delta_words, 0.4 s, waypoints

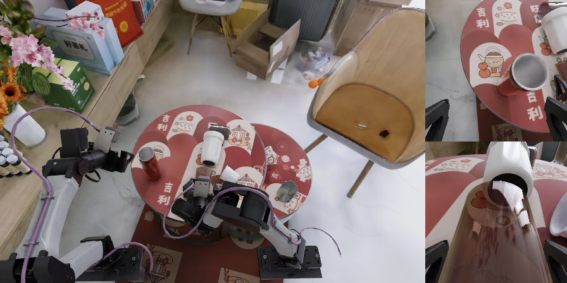R -25 951 413, 9 29 95, 100 0 -9, 88. L -305 744 426, 31 73 61, 93 -11 -34, 89. Camera 975, 1 84 54, 100 -2 0

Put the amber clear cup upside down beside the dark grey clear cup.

R up 1 tipaway 0 close 42 L right 0 open 1
